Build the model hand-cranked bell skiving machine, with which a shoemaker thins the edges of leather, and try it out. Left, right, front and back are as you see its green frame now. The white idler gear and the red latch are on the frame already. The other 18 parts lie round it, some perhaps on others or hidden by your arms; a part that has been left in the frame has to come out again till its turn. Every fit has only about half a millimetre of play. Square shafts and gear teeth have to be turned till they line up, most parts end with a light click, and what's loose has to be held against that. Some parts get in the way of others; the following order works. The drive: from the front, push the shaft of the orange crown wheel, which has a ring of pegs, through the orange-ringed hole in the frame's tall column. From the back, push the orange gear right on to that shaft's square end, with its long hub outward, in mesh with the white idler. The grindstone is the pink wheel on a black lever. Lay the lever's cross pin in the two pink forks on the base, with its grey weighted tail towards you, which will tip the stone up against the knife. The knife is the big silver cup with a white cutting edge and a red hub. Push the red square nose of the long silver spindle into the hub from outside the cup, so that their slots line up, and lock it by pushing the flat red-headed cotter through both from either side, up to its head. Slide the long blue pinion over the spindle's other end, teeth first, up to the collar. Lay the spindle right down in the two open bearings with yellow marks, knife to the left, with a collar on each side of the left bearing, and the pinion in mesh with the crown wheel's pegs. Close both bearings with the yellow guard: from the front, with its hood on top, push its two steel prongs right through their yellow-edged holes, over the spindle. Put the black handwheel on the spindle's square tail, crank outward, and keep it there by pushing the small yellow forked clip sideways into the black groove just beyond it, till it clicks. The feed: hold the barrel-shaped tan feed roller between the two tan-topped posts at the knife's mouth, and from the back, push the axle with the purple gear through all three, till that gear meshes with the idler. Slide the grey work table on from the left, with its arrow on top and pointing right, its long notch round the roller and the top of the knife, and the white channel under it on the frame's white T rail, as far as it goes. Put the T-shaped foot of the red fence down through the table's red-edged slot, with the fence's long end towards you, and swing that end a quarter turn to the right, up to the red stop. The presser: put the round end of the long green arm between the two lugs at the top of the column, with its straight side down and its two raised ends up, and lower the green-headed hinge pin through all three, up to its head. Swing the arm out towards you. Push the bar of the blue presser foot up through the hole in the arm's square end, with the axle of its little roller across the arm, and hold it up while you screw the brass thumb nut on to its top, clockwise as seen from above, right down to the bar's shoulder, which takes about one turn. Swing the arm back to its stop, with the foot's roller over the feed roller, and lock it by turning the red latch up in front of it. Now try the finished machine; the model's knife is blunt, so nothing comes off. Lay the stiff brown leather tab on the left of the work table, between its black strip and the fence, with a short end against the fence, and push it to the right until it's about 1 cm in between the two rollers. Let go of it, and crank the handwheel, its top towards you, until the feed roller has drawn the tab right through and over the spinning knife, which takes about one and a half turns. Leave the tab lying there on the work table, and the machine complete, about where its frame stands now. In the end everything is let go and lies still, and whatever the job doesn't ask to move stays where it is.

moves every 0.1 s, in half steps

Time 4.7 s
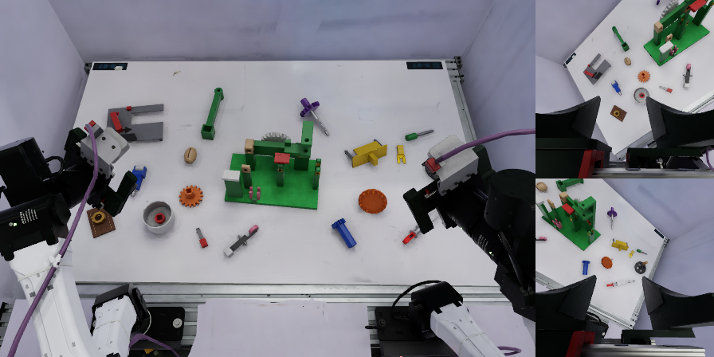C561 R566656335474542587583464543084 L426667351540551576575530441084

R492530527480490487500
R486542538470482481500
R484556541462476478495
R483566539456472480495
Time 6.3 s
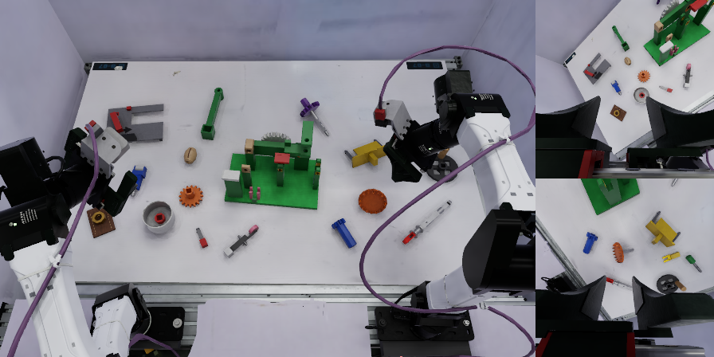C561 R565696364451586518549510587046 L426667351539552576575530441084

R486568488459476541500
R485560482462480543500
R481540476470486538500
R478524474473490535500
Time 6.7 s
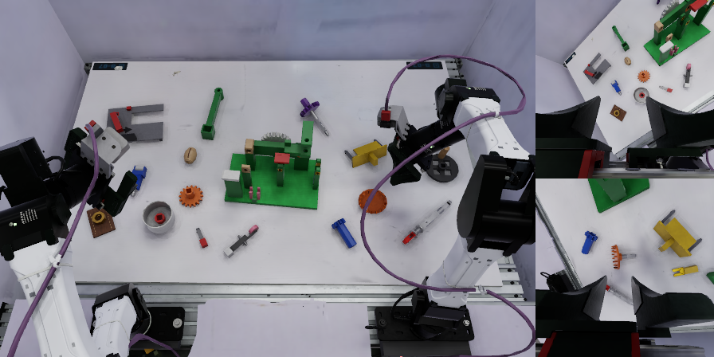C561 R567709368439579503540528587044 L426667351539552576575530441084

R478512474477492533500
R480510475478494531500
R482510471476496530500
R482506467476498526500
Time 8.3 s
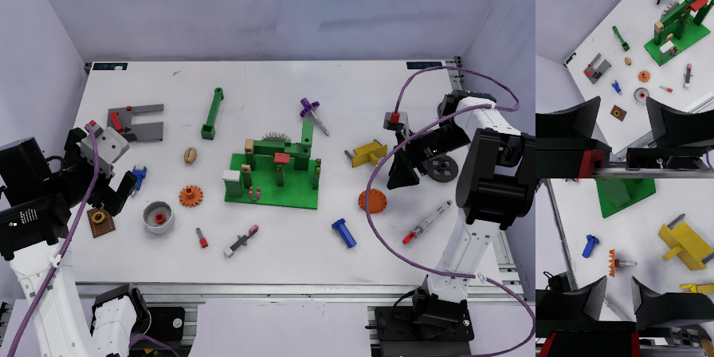C561 R566717369425566495531542585044 L426667351539551576575530441084

R485484469483500509500
R491488475487500507500
R495492481491500504500
R497498489495500502500
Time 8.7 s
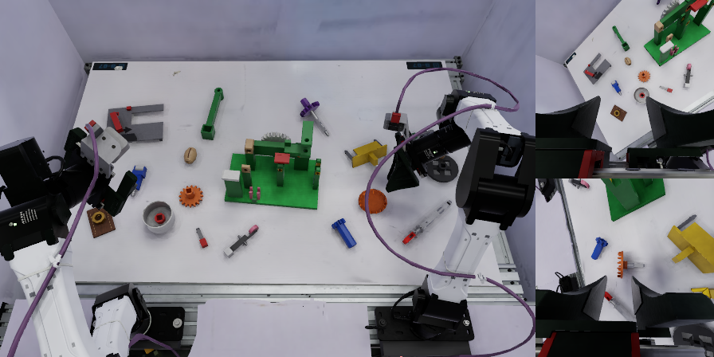C561 R565715366422562492530548583044 L426667351539551576575530441084

R498500495
hold
hold
hold
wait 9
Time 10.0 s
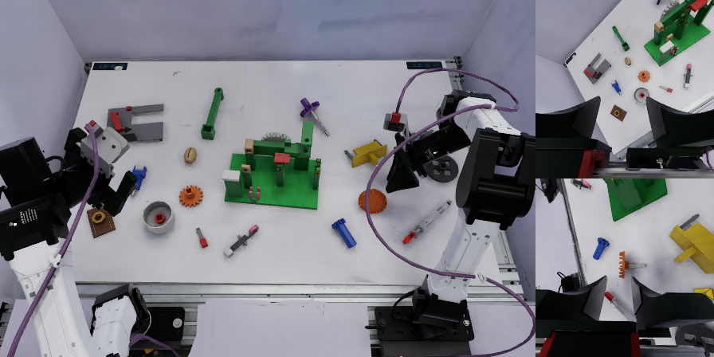C561 R565715365422562491529549582044 L426667351539551576575530441084

hold
hold
hold
R490502497498498499500
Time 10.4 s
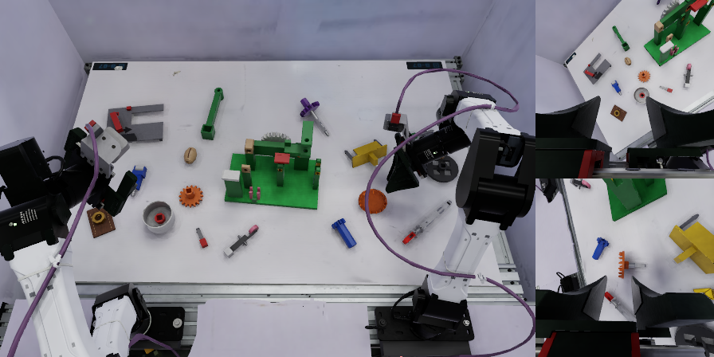C561 R565715366422562491529548582044 L426667351539551576575530441084

R481504494
R481504494497498501500
R484500496
R490494501
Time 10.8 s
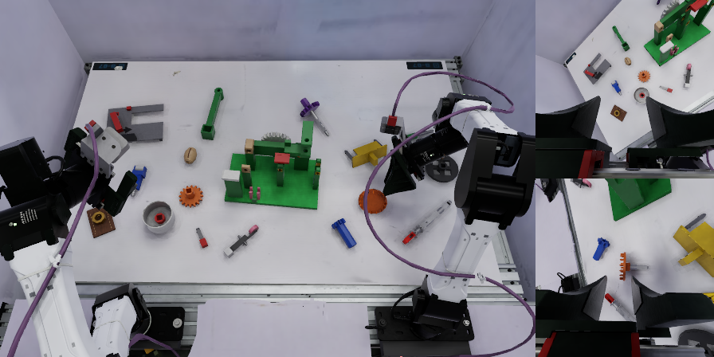C561 R563716365422562490529550582044 L426667351539551576575530441084

R495494502
R495494502
R495494502
R494504499
R492514498
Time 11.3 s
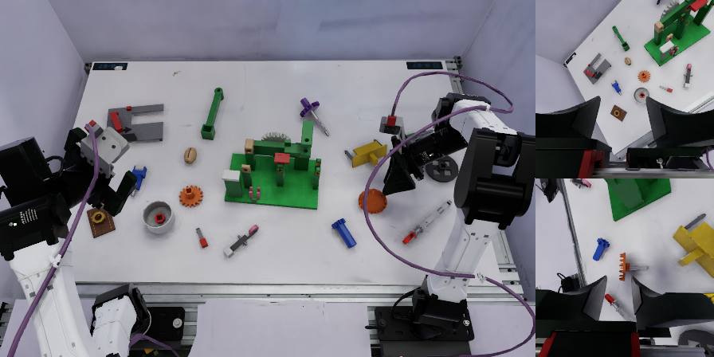C561 R563717364422562490529550582044 L426667351539551576575530441084

R490522497
R491524500
R492522502503502499500
R494518503
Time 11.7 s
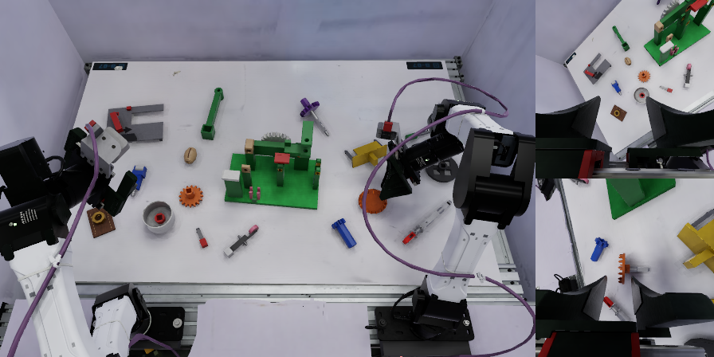C561 R562721363423562489529550581044 L426667351539551576575530441084

R492516502
R490514501
R488514500
R490510501
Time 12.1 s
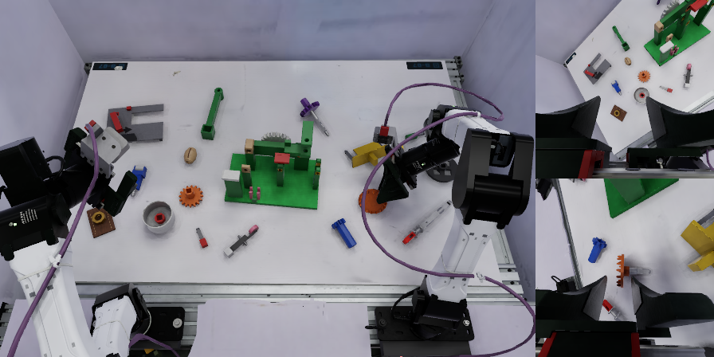C561 R561724362423563489530551581044 L426667351539551576575530441084

R494504503
R496498507
R497496505
R497494505
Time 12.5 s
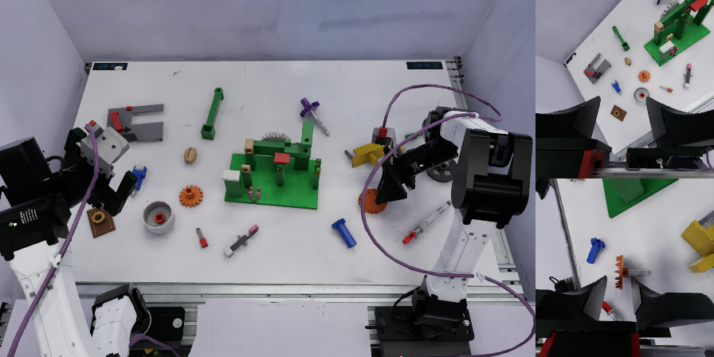C561 R560724363423563490530550581044 L426667351539551576575530441084

R498494503
R498494503
R496494503503500502460
R499494502503500502460
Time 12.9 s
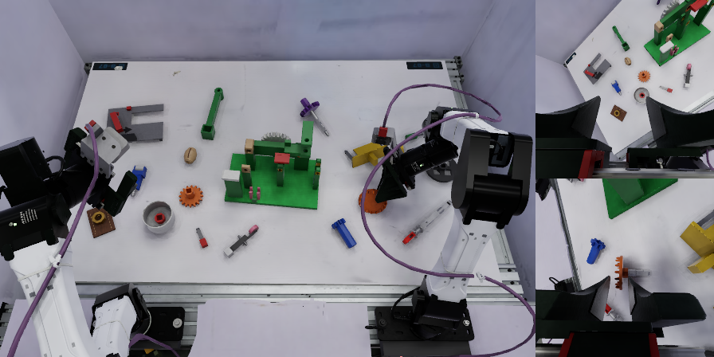C561 R560724363423563490530550581023 L426667351539551576575530441084

R499496502502500501468
R500498500502500501488
R500500500500500500488
R500500500500500500488
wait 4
R500490500 L505504516503504499500
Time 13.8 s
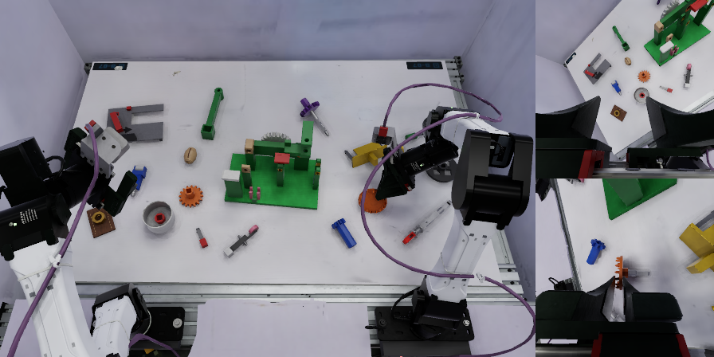C561 R560724363423563491530549582013 L426667351539551576575530441084

R500482500 L509506533505508498500
R491466500503500499490 L520512559509512496500
R481454496504498497490 L527522579508514493500
R475448495 L528530585509512491500
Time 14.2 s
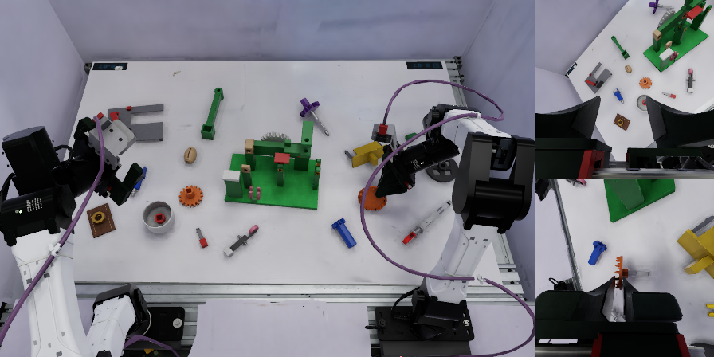C561 R559720363423564492530546584013 L430667359546548575570532436084

R456446489505498496490 L534530586512512491500
R443450484507498495490 L538526583515510490500
R432452482510498494490 L544524582517510491500
R425458479514498496490 L552518575519510490500
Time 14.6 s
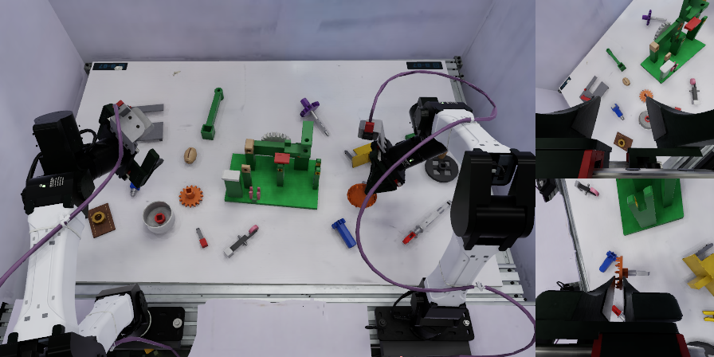C561 R549711360425565493527540588013 L438673371555543571565531431084

R426466481515502497490 L556522572519510490500
R427472482517502498490 L560524566518510489500
R425474483520504502490 L565524560516510488500
R424474489525504505490 L569524553517510486500
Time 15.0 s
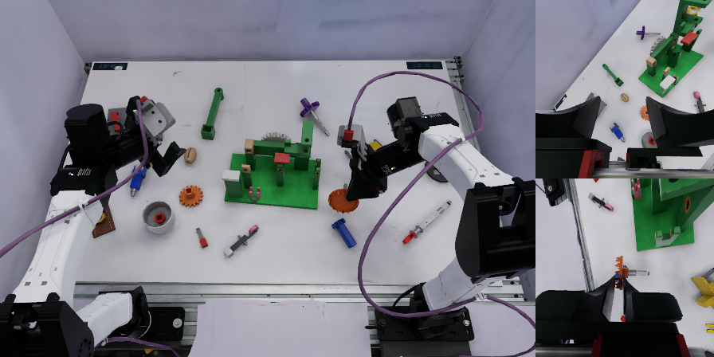C561 R537705353424565496523533592013 L449677379564535568560532427084

R426478493526504507490 L571524545517510486500
R429486504526504510490 L574526532516512484500
R433492517529504514490 L575524526516512484500
R436498524529504514490 L576522520516512484500
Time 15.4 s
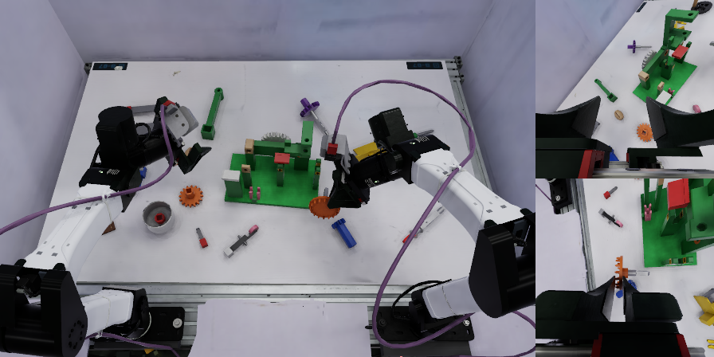C561 R526703348421561500519524595013 L462682383573528563555532423084

R443504537531504518490 L577522509514512483500
R447504550535502520490 L577524502515512481500
R451506559534502521490 L573524497514510483500
R458512575534500521490 L565530491513508482500
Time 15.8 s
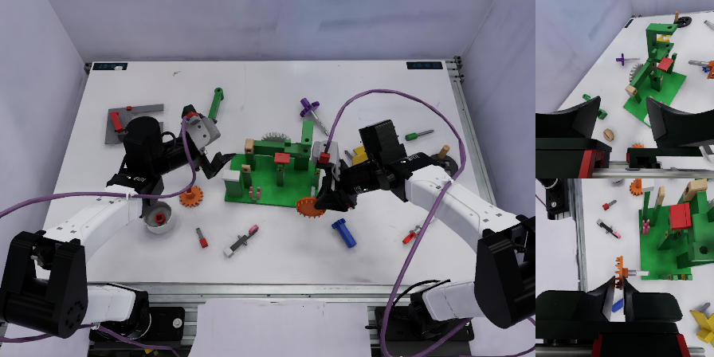C561 R520705349416554505516515598013 L476687382581519556549532419084

R465516583531500522490 L554530489512506484500
R474524584528500520490 L541530489511504485500
R481522570522500517490 L525518493509500489500
R489516565520500513490 L513512498508498491500
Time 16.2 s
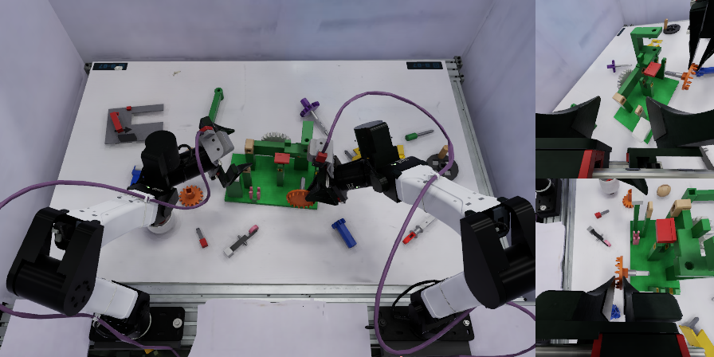C561 R516708356412547508513508599013 L483693380585513552546531417084

R494508563517502510490 L504508497507496492500
R498510561516502509490 L499514497503496495500
R500510557515502506490 L498522495
R498504556515502506490 L497522494
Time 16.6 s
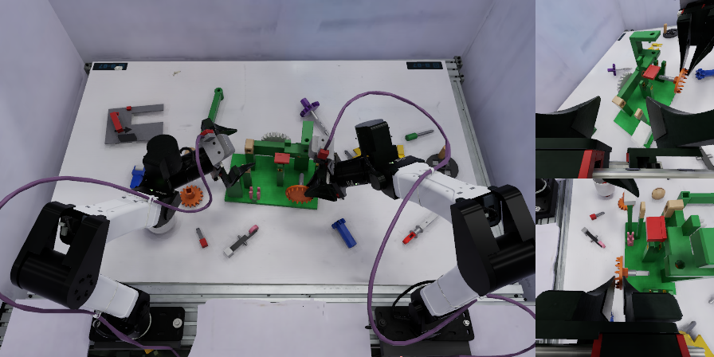C561 R516711360411544509513507599013 L484693380585510551546533417084

R498502556516500504490 L497522494
R498496556516500504490 L494522494
R499492559517500503490 L493520496
R499490555517502503490 L492518498
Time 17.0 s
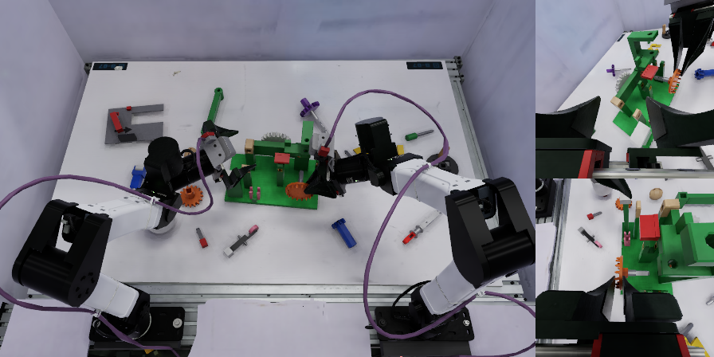C561 R516711363410543509512506599013 L485693379586509551546533417084

R499492547515502502490 L492518498
R500496541512502502490 L493518496
R501496539512502502490 L493518496
R501496539512502502490 L493516496
